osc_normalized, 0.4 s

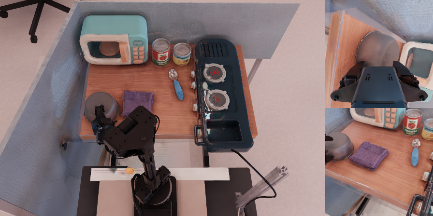R 239 167 51, 76 27 -59, 55 21 81, 50. Camera -199 -7 891, 49 -2 -87, -1 -100 2

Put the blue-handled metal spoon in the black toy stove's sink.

[-0.039, -0.064, 0.099, 0.177, 0.084, -0.068, -0.89]
